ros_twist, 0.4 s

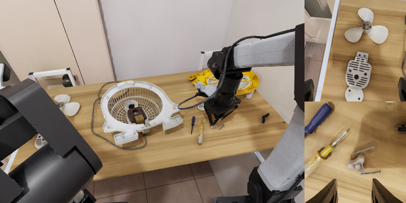R 274 -183 50, 1 2 -100, 50 -86 -1, 40. L 227 411 198, 63 17 -75, 27 -96 1, 97. Camera -140 38 538, 73 0 -68, -4 -100 -4

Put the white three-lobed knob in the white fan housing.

right_twist: {linear: {x: -0.027, y: -0.006, z: -0.085}, angular: {x: -0.02, y: 0.09, z: 0.00}}
right_gripper: {position: 0.040}
left_twist: {linear: {x: 0.000, y: 0.000, z: 0.000}, angular: {x: 0.00, y: 0.00, z: 0.00}}
left_gripper: {position: 0.098}
